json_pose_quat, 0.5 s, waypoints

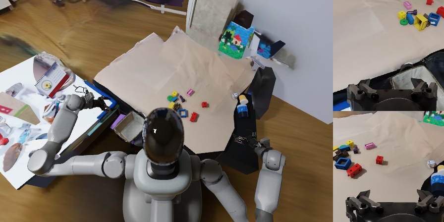R 299 -472 205, 75 28 -60, 35 -94 1, 97. L 464 383 170, 44 -51 -74, -81 -58 -9, 87. Camera -181 -7 1301, 48 1 -88, 6 -100 2
{"right": {"position": [0.299, -0.472, 0.205], "rotation": [0.076, -0.880, -0.160, -0.441], "gripper": 0.097}, "left": {"position": [0.464, 0.383, 0.170], "rotation": [0.127, 0.820, -0.443, 0.339], "gripper": 0.087}}

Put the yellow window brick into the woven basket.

{"left": {"position": [0.510, 0.192, 0.135], "rotation": [0.122, 0.696, -0.676, 0.208], "gripper": 0.083}}
